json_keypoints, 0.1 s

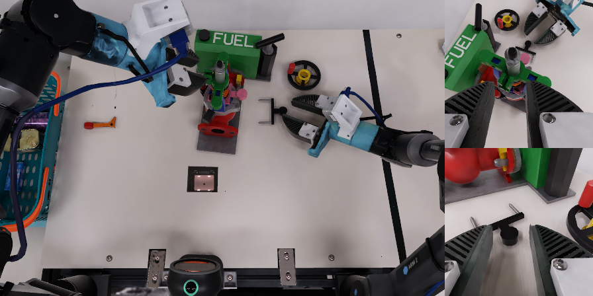R 399 -176 26, 49 80 -36, 85 -52 1, 36. L 387 37 232, 19 -63 -75, -95 -31 1, 31. Camera 106 -15 709, 28 1 -96, 0 -100 -1
{"right": {"points": [340.4, -271.6, 68.5, 375.2, -161.5, 25.4, 423.2, -190.7, 26.2]}, "left": {"points": [364.0, 112.1, 322.4, 362.9, 28.9, 232.3, 411.7, 44.7, 231.6]}}

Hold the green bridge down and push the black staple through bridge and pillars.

{"right": {"points": [342.1, -263.3, 62.4, 377.6, -154.0, 18.0, 425.1, -183.3, 18.8]}, "left": {"points": [364.0, 112.1, 322.2, 363.0, 29.0, 232.0, 411.5, 44.7, 231.3]}}
